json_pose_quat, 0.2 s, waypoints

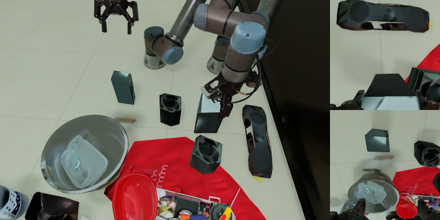R 371 -271 417, 49 -1 -87, 3 100 0, 88. L 513 136 222, 0 0 -100, 100 -1 0, 82. Camera 957 -23 781, -59 -7 -80, -12 99 0
{"right": {"position": [0.371, -0.271, 0.417], "rotation": [0.254, 0.015, 0.967, -0.003], "gripper": 0.088}, "left": {"position": [0.513, 0.136, 0.222], "rotation": [0.000, -0.710, -0.705, -0.003], "gripper": 0.082}}

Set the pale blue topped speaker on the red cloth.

{"left": {"position": [0.512, 0.226, 0.153], "rotation": [0.003, -0.731, -0.682, 0.000], "gripper": 0.041}}
